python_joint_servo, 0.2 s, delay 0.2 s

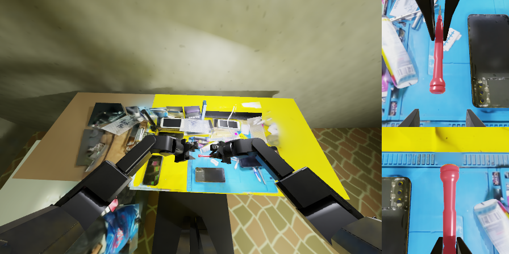R joints -7 26 29 -86 -7 62 28, 386 -90 82, 1 65 -76, 100 -3 -1, 10. L joints 10 -21 -38 89 16 -56 -37, 383 10 113, -2 -69 -72, -100 2 1, 36. Torso joints 0. Base. Camera 218 24 677, 50 0 -87, 0 -100 1
right.servo_j([-0.115, 0.453, 0.510, -1.499, -0.126, 1.088, 0.495])
right.gripper.move(0.010)
left.servo_j([0.181, -0.368, -0.656, 1.551, 0.280, -0.985, -0.653])
left.gripper.move(0.036)
torso.move(0.000)
base.move(0.000, 0.000, 0.000)

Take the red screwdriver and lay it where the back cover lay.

right.servo_j([-0.115, 0.442, 0.514, -1.501, -0.126, 1.085, 0.501])
right.gripper.move(0.003)
left.servo_j([0.181, -0.364, -0.656, 1.548, 0.280, -0.985, -0.652])
